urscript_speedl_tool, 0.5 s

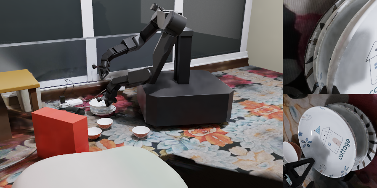R -310 650 2153, -18 80 -57, 24 59 77, 27. L -248 798 1943, -27 90 35, -54 -44 72, 4. Base. Camera 890, 0 34 94, 100 0 0

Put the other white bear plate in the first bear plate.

speedl(in_tool([0.000, 0.000, 0.000, 0.00, 0.00, 0.00]), a=5) # right
rq_move(183) # right
speedl(in_tool([-0.004, -0.004, 0.033, -0.03, 0.04, 0.03]), a=5) # left
rq_move(255) # left
set_base([0.000, 0.000, 0.000])
